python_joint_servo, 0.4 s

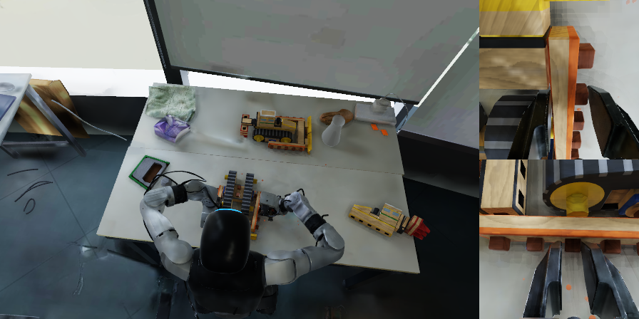R joints -43 -67 46 -10 35 25 57, 254 -97 32, 4 68 -73, 99 -10 -5, 13. L joints -85 54 -88 -9 18 -31 -66, 242 81 24, 3 -5 -100, 11 99 -4, 27. Camera -153 -39 1107, 51 3 -86, 7 -100 0
right.servo_j([-0.742, -1.161, 0.809, -0.170, 0.606, 0.439, 0.989])
right.gripper.move(0.013)
left.servo_j([-1.476, 0.948, -1.536, -0.150, 0.308, -0.542, -1.158])
left.gripper.move(0.027)

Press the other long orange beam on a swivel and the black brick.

right.servo_j([-0.689, -1.186, 0.788, -0.270, 0.628, 0.422, 0.921])
right.gripper.move(0.000)
left.servo_j([-1.453, 0.977, -1.524, -0.230, 0.366, -0.490, -1.133])
left.gripper.move(0.000)
